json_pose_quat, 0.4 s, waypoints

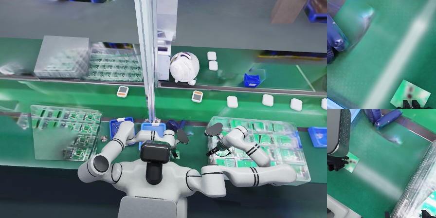R 226 -311 179, 13 9 -99, 57 -82 0, 60. L 252 -95 18, 10 -14 -98, -85 -53 -1, 10. Camera -197 -40 1251, 54 3 -84, 8 -100 2
{"right": {"position": [0.226, -0.311, 0.179], "rotation": [0.024, -0.951, -0.299, -0.075], "gripper": 0.060}, "left": {"position": [0.252, -0.095, 0.018], "rotation": [0.039, 0.871, -0.483, 0.079], "gripper": 0.010}}

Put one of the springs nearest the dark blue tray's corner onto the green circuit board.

{"right": {"rotation": [0.023, -0.951, -0.298, -0.074]}, "left": {"position": [0.252, -0.095, 0.015], "rotation": [0.040, 0.871, -0.484, 0.079], "gripper": 0.004}}
